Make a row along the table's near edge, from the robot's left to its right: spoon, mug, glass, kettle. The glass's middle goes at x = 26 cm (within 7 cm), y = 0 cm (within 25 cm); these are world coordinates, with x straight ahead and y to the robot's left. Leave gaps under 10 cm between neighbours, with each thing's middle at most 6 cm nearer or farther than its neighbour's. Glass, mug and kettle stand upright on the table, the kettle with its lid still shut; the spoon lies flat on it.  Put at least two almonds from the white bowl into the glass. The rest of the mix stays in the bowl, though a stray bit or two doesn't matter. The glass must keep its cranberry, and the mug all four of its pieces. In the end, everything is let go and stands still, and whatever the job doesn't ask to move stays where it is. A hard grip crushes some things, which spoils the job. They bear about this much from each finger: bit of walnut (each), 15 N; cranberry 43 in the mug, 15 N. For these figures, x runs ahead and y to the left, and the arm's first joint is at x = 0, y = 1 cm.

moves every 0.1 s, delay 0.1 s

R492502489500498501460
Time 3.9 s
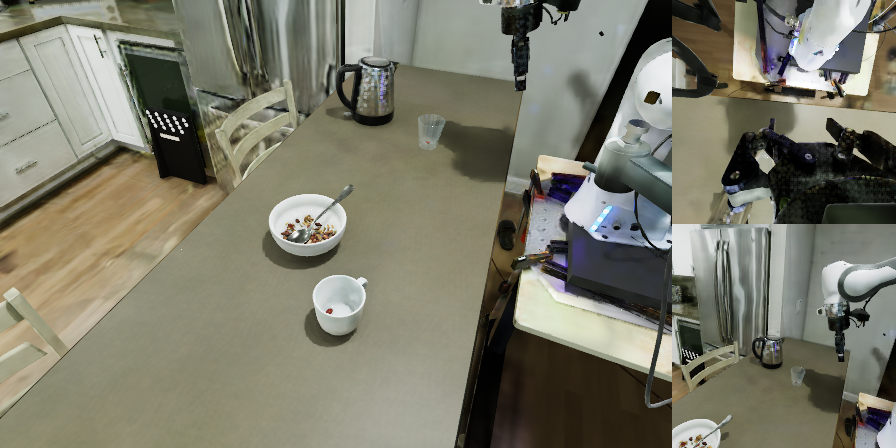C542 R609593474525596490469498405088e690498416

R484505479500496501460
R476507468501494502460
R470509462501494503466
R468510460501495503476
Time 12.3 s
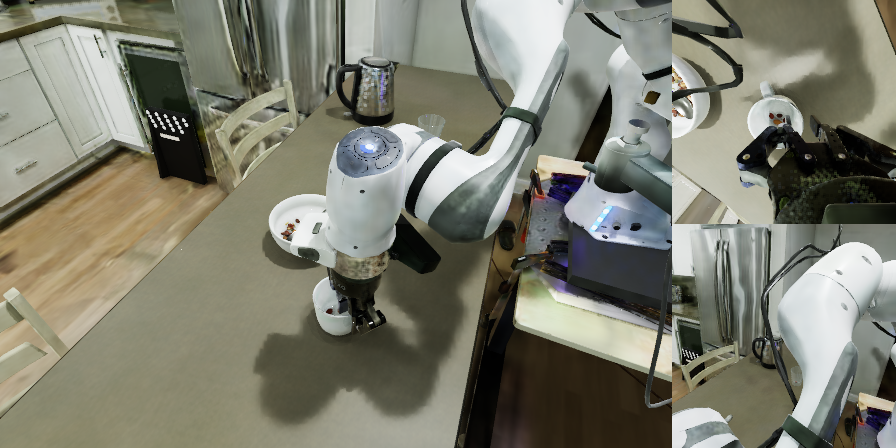C542 R508640349497599510547510413039e596523411

R501505498498500502460
R501503498498500502464
R500501498498500502475
R500501498498500502485
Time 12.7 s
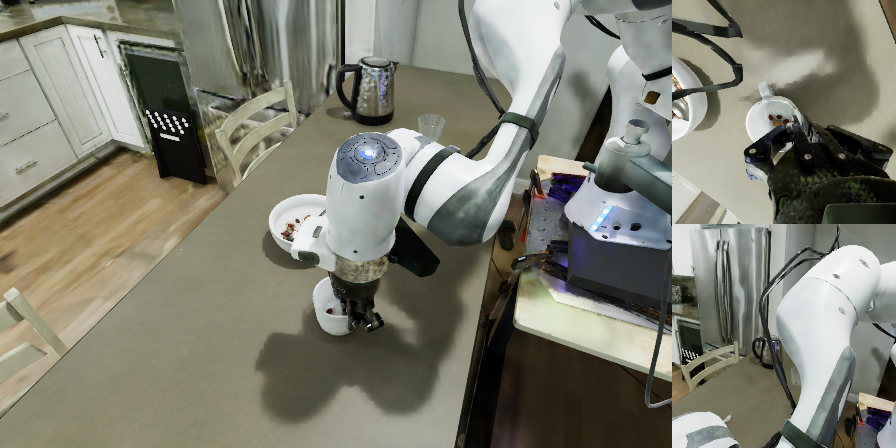C542 R509642349498599510547510412011e595524410

R500501498498500502494
R501501499498500502494
R502501500499500502494
R503501501
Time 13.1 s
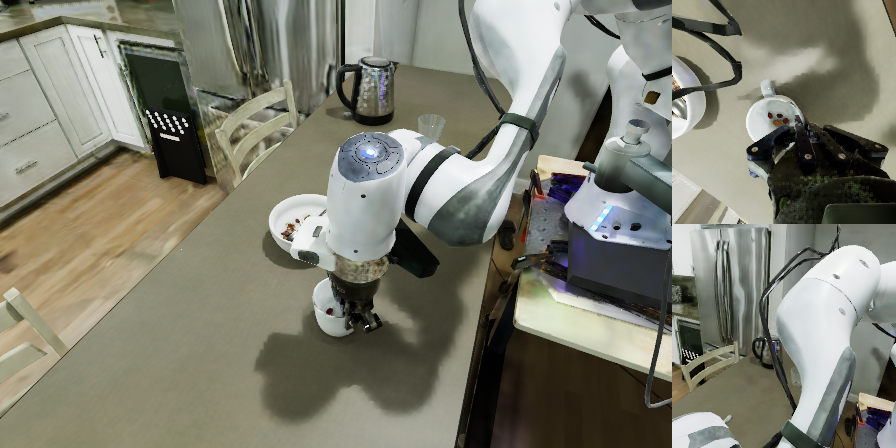C542 R508642349496600509547510412006e595524410

R503501501
R503502501
R503502501
R503502501
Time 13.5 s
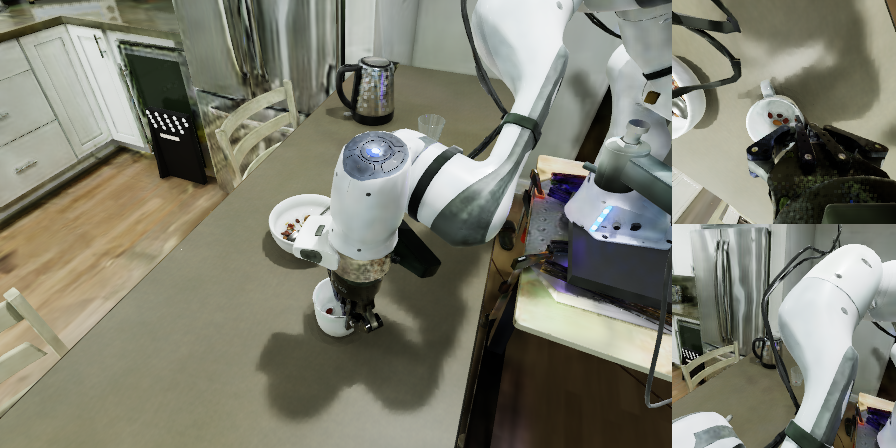C542 R508642349495599509547510412006e596523411

R502502501
R502502501
R502502501
R502502501
R502502501
R502502501
R502502501
R502502501
R502502501
R502502501
R502502501
R502502501
R502489501
R502475501
R502456501
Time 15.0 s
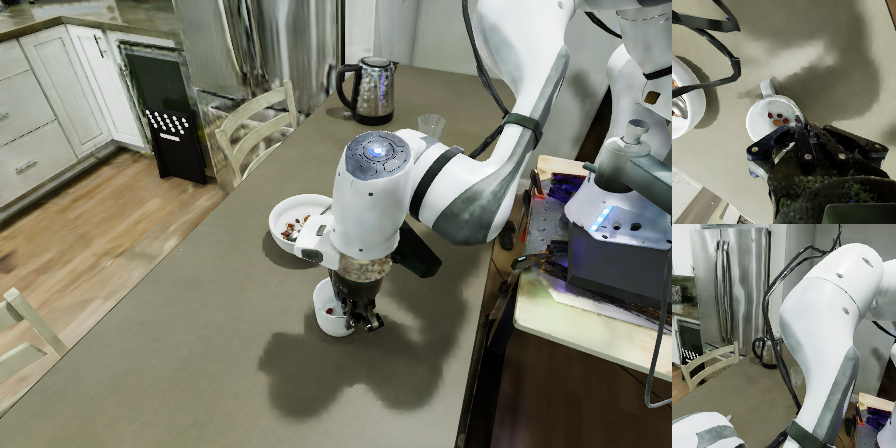C542 R508642349494599509547510412006e596523411

R501437501
R501421500
R501413500
R507418508
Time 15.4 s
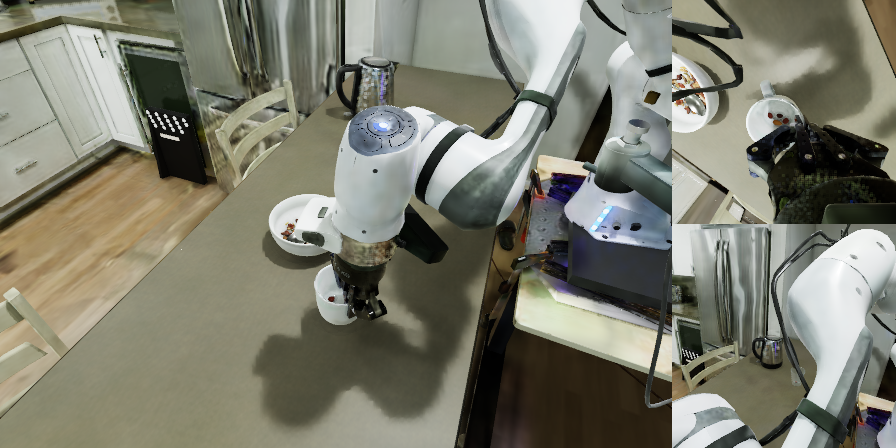C542 R509634349494599510546511412006e599519411

R513427515498498498494
R522446525498497498494
R529461532499497497494
R535474536499497498494
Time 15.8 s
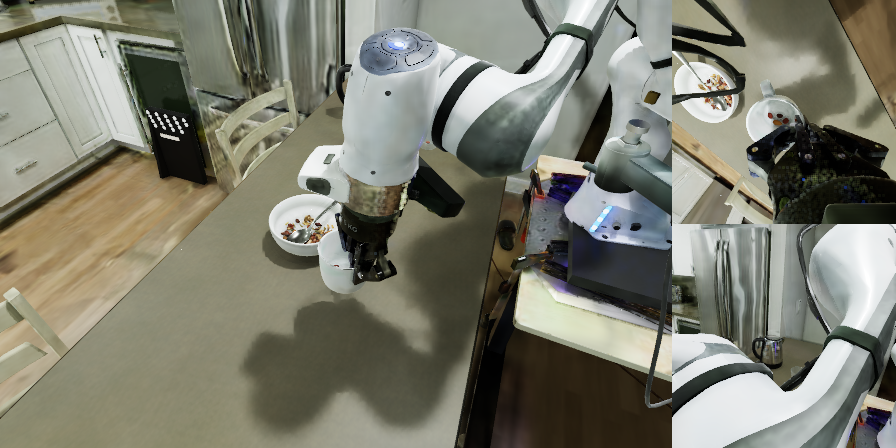C542 R512615353494599510545511411006e608510414

R537479536499497498494
R537481535498497500494
R535481534497497501494
R535480533497497502494
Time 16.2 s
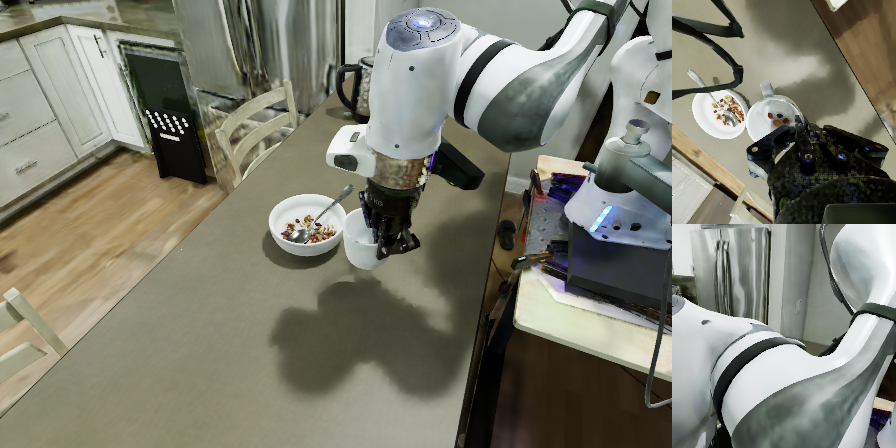C542 R522614364497599511545511411006e617503419

R534480533497497502494
R533480532497496502494
R532480532498496503494
R531480532498496503494
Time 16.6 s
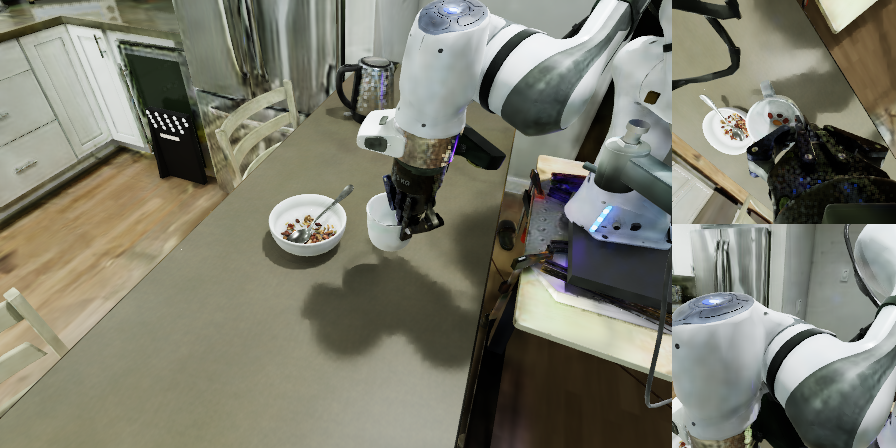C542 R531614373498599511545510411006e626497421

R531480532498497503494
R530480532497497503494
R529480532497496503494
R528480531498496504494
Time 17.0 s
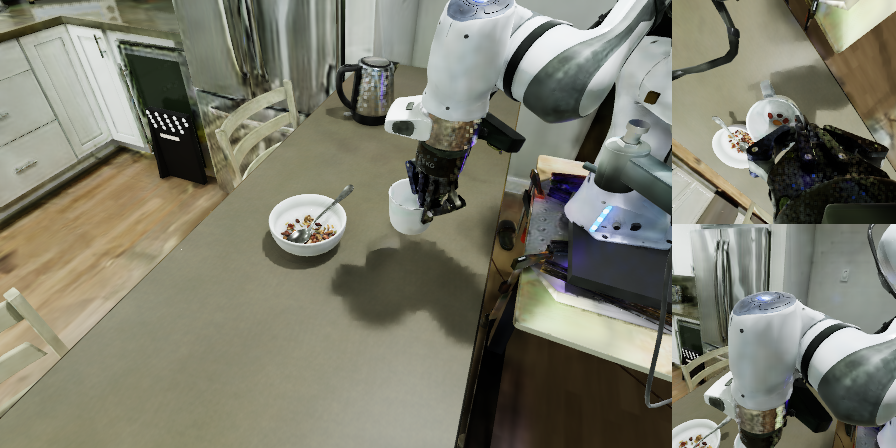C542 R543614385499599511545510411006e640493423

R527480531498496504494
R527480530498496504494
R527481530498496504494
R526481530498496504494
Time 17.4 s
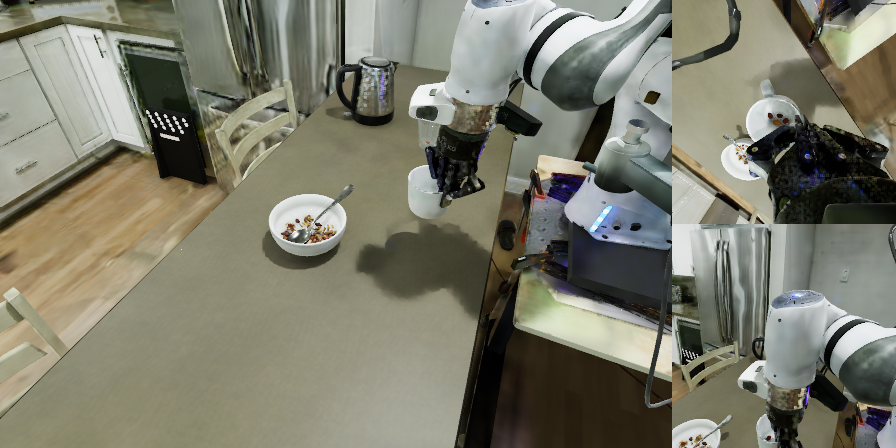C542 R552614394500599511545510411006e651491424

R525481530498496505494
R525483529498496505494
R524484528498496505494
R522494525498496505494
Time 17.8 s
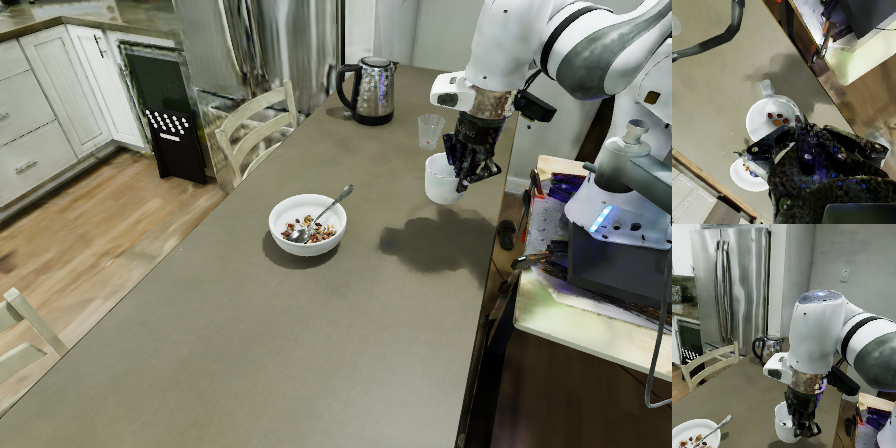C542 R563614407500599511545510411006e665491425

R518502521498496505494
R510514513498496504494
R503523506498496504494
R495529499498496504494
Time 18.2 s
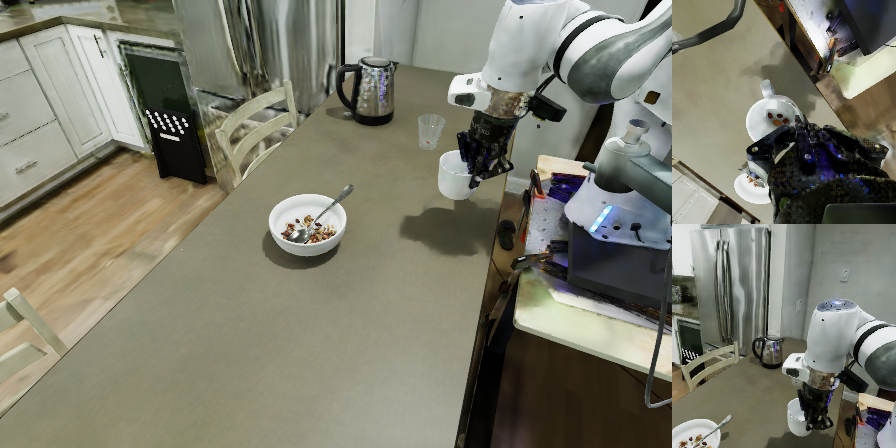C542 R571618414499599511544510411006e673492426

R489532496498496503494
R485521495498496502494
R482519494499496502494
R480517495499497502494
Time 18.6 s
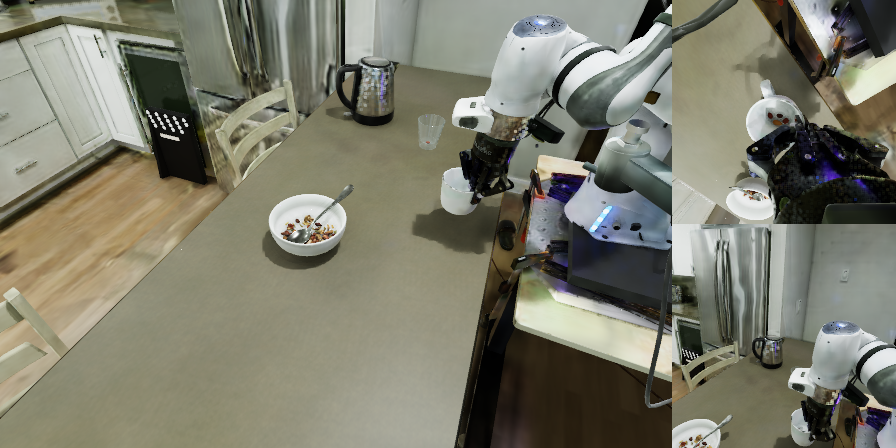C542 R575629415497600509545509411006e668491426

R480516495500497502494
R481511496500497502494
R481509495501497502494
R480506495501497503494
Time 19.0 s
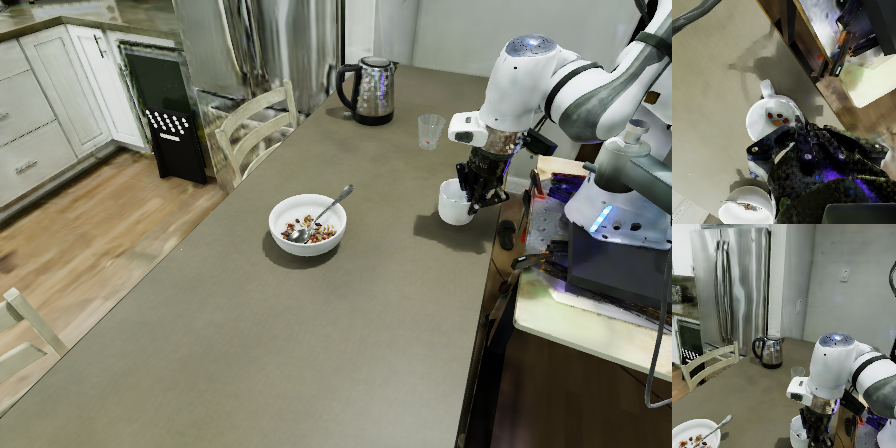C542 R575637415498600508546508411006e659490425

R480504495501498503494
R480503495500498503494
R480501495500498503494
R480500495500498503494
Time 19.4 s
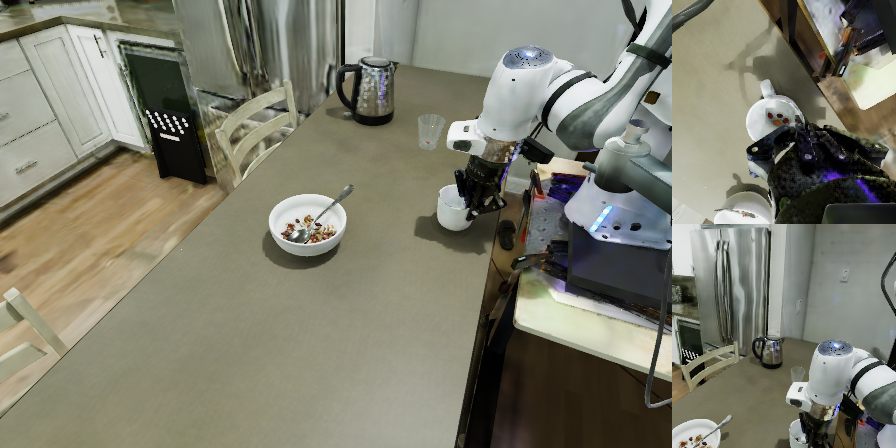C542 R575641415498600509546509411006e654491425

R481501495500498503494
R481501495500498503494
R482501495500498502528
R484500495500498502528
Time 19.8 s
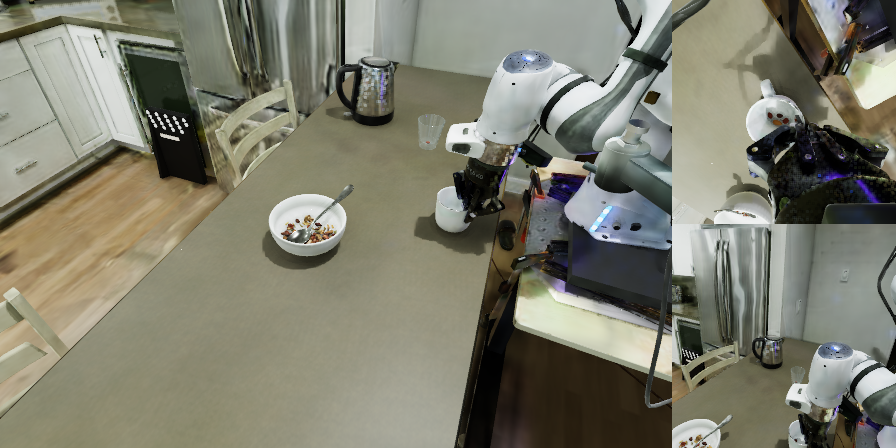C542 R574642415497600509546510411007e652491425

R484500495500498501526
R484498495500498502516
R483496495500497502507
R482495495499497502500
